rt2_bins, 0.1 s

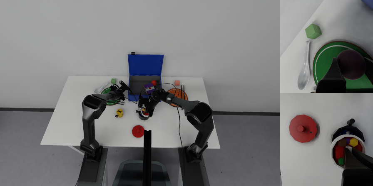R 255 -22 95, 0 27 -96, 100 -3 0, 6. L 444 203 38, 59 19 -78, -50 -68 -54, 51. Camera -194 15 988, 55 1 -83, 1 -100 -1

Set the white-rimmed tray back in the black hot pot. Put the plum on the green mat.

0 128 128 128 128 128 128 255 128 128 128 128 128 128 91
